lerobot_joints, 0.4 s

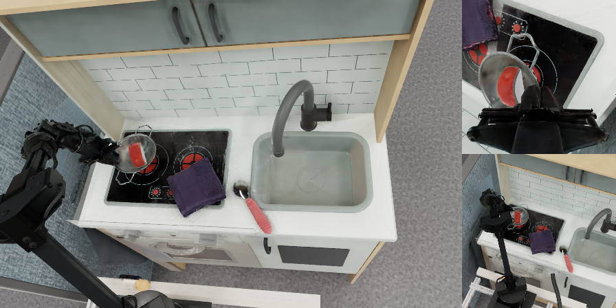R joints 37 26 5 -19 69 27, 310 168 129, 12 -37 -92, -33 86 -39, 6. Camera 8 -251 764, 44 22 -87, 13 -97 -19
{"j1.pos": 36.6, "j2.pos": 25.6, "j3.pos": 4.9, "j4.pos": -19.3, "j5.pos": 69.4, "j6.pos": 26.7, "grip.pos": 10}

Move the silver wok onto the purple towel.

{"j1.pos": 36.3, "j2.pos": 24.4, "j3.pos": 6.3, "j4.pos": -19.0, "j5.pos": 68.2, "j6.pos": 26.5, "grip.pos": 0}
